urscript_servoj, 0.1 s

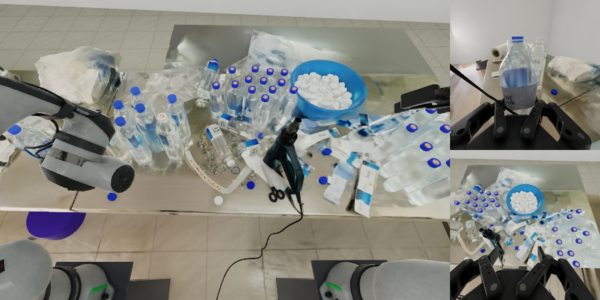R joints -6 -62 -5 -160 1 123 -9, 346 -436 375, 44 1 -90, -1 -100 -2, 90. L joints 30 4 -43 -163 97 114 -165, 379 511 109, 40 83 -39, 90 -43 0, 61. Camera 40 -20 727, 51 0 -86, -1 -100 0
servoj([-0.1000, -1.0891, -0.0868, -2.7966, 0.0101, 2.1507, -0.1525]) # right
rq_move(0) # right
servoj([0.5314, 0.0686, -0.7487, -2.8488, 1.6879, 1.9838, -2.8746]) # left
rq_move(81) # left

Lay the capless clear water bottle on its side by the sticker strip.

servoj([0.5047, -0.2367, -0.7437, -2.9193, 1.4322, 2.2957, -2.6507]) # left
rq_move(195) # left
